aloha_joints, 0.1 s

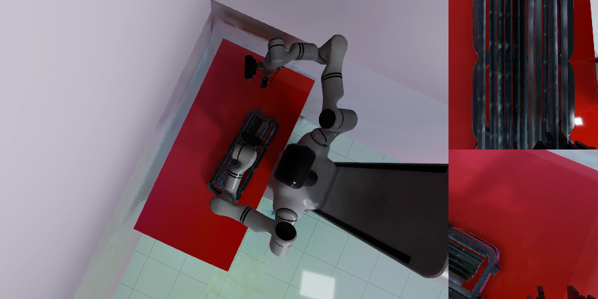R joints 35 56 -101 -93 -94 -104 184, 294 -353 179, 0 0 -100, 41 -91 0, 38. L joints -73 -110 119 90 106 109 -173, 193 24 111, -18 1 -98, -98 8 18, 12. Camera 302 68 1326, 2 -4 -100, -91 -42 0
[-1.268, -1.912, 2.072, 1.571, 1.855, 1.906, -3.027, 0.18, 0.612, 0.969, -1.760, -1.621, -1.638, -1.807, 3.216, 0.58]

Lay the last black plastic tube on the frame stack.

[-1.254, -1.971, 2.146, 1.659, 1.823, 1.876, -3.165, 0.00, 0.612, 0.969, -1.760, -1.621, -1.638, -1.807, 3.216, 0.60]
